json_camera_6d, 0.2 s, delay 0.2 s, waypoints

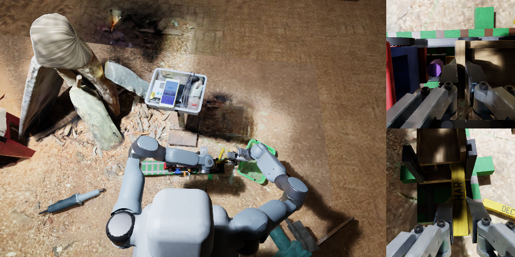R 204 228 1505, -61 31 72, 4 -90 43, 15. L 63 228 1477, 0 17 99, 100 0 0, 8. Camera 1568, 0 -40 -92
{"right": {"position": [0.204, 0.228, 1.505], "rotation": [-0.788, -0.290, -0.544, 0.038, -0.904, 0.426], "gripper": 0.015}, "left": {"position": [0.063, 0.228, 1.477], "rotation": [-0.003, -0.986, 0.165, 1.000, -0.003, -0.003], "gripper": 0.008}}

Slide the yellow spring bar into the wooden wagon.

{"right": {"position": [0.200, 0.226, 1.505], "rotation": [-0.778, -0.276, -0.564, 0.012, -0.905, 0.426], "gripper": 0.012}, "left": {"position": [0.063, 0.228, 1.477], "rotation": [-0.005, -0.986, 0.167, 1.000, -0.005, 0.003], "gripper": 0.000}}
